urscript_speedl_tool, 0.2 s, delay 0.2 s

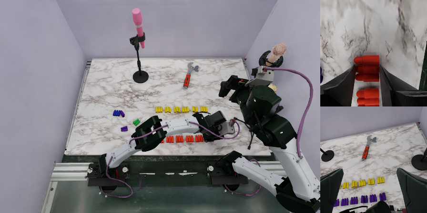R 291 544 420, 3 15 99, 98 18 -6, 87. L 287 926 346, 58 82 2, 2 0 -100, 36. Camera 947, 0 86 51, 100 0 0

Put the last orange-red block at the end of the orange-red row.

speedl(in_tool([0.000, 0.000, 0.000, 0.00, 0.00, 0.00]), a=5) # right
rq_move(0) # right
speedl(in_tool([0.006, 0.004, 0.014, -0.03, 0.03, 0.02]), a=5) # left
rq_move(185) # left
